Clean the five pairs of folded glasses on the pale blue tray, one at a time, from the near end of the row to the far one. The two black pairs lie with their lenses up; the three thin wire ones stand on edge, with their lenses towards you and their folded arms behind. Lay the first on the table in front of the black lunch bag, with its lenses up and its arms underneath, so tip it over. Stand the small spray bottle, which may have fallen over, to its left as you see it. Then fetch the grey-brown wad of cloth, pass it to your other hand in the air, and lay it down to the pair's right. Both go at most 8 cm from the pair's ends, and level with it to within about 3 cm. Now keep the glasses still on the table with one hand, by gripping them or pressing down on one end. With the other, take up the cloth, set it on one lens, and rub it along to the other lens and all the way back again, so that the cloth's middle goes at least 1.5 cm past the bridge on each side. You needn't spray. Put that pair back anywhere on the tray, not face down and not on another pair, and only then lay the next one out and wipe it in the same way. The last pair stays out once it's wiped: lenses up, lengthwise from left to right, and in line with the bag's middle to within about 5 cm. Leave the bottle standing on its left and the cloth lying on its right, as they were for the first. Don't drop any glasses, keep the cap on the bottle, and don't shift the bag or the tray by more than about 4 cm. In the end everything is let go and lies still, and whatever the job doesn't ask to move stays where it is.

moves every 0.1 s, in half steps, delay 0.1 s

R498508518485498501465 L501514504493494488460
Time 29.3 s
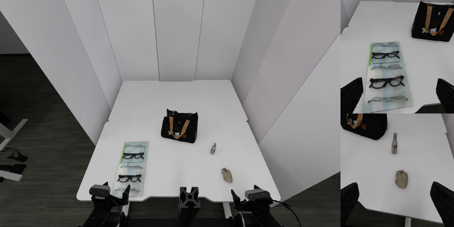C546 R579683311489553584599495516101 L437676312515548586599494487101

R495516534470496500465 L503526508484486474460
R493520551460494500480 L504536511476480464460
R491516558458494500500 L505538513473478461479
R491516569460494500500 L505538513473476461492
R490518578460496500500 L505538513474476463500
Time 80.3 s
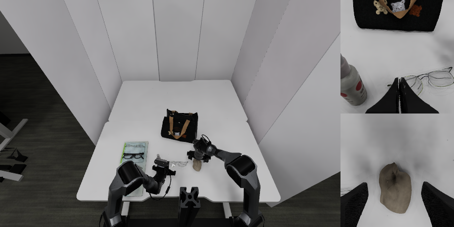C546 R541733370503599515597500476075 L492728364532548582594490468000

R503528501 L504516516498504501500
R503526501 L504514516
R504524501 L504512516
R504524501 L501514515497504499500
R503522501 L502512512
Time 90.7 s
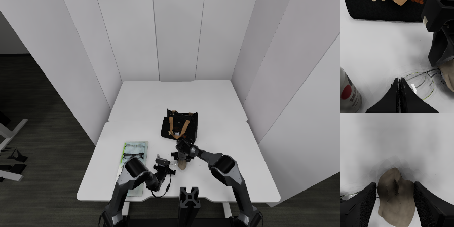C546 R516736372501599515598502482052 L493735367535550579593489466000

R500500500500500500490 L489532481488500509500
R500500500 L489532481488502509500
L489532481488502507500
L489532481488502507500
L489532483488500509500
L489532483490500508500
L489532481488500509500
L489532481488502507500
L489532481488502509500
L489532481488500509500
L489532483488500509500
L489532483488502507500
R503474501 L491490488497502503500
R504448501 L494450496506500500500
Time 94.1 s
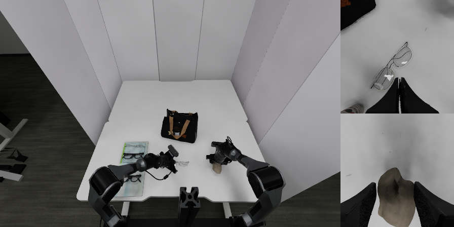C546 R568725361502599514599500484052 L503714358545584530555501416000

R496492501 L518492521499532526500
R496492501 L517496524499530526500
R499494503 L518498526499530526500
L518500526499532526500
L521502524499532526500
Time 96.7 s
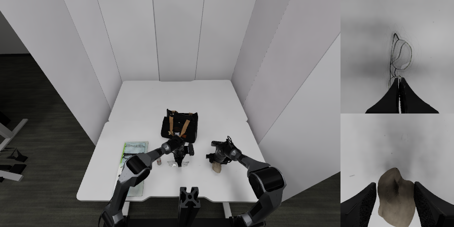C546 R567724361501599515599502483052 L511721366507600503507503400000

L500500500500500500540
L500500500500500500540
L500500500500500500540
L500500500500500500531
L500500500500500500517
L500500500500500500506
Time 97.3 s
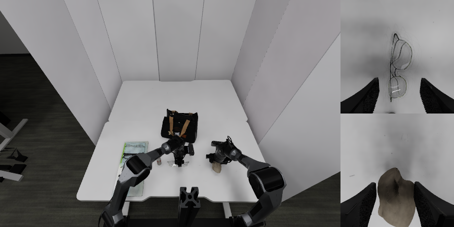C546 R567724361501599515599502483052 L511721366507600503507503400058

hold
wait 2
L515522501497500503500
L529540502495500504500
L532552499492500507500
L517544494492498507500
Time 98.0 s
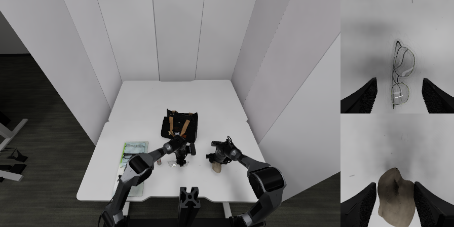C546 R567724361501599515599502483052 L514724368508600504506503400061

L506540494492496507500
L500536494492496507500
L500538494492496507500
L497536491492498507500
L497532491494498506500
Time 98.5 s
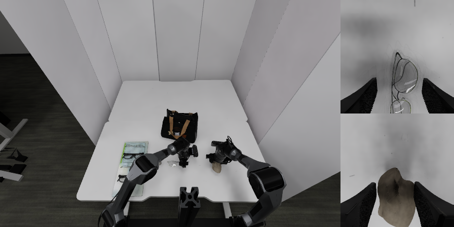C546 R567724361501599515599502483052 L517731368506600501506501400061

L497528491494498506500
L497526492496498506500
L498526494496496506500
L498524494496496506500
L495520493496496506500
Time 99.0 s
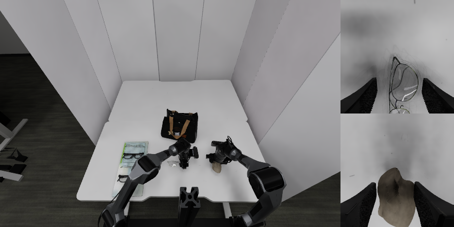C546 R567724361501599515599502483052 L518734368504600500506500400061

L494514494495498504500
L494510494495498504500
L494510494495498504500
L492510495496498506500
L491512493496498506500
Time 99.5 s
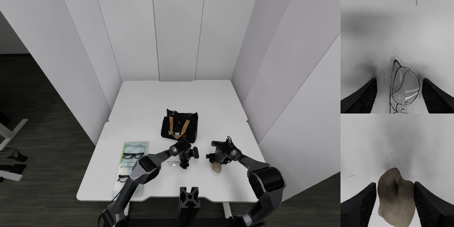C546 R567724361501599515599502483052 L518735368504600500506500400061

L492510495
L496506495
L497502497
hold
hold
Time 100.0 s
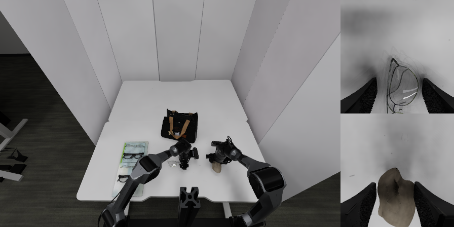C546 R567724361501599515599502483052 L517736367502600498507498400061

hold
L499504498
L499506498
L499506498
L500504500
L500504500
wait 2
L500502500502500499472
L500502500500500500472
L500502500500500500486
L502502499499500498494
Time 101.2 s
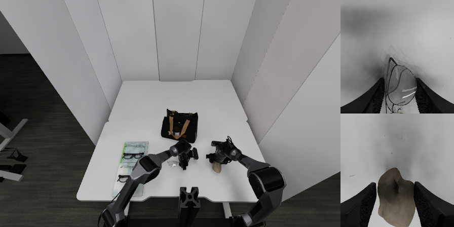C546 R567724361501599515599502483052 L517737367501600498507498400041

L502502499499500498494
L500502500500500500494
L498458490504500494504
L496414478509500490500
L483406464509500488500
L474416456509500488500
L464438453507500491500
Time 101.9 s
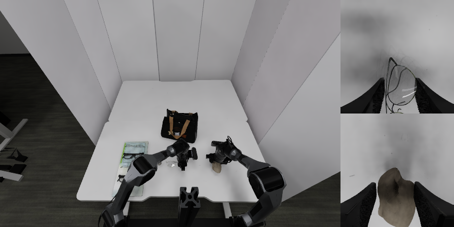C546 R567724361501599515599502483052 L514727362504600500507500400041

L454464449506498494500
L451478446506498494500
L447486447506498494500
L467486467506498494500
L466486470504500494500
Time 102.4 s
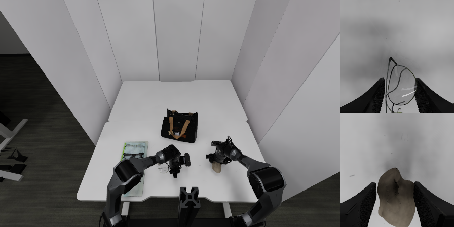C546 R567724361501599515599502483052 L503723350506600502508501400040

L457486464
L445488454503500497500
L462490471
L459490474502498499500
L451490471
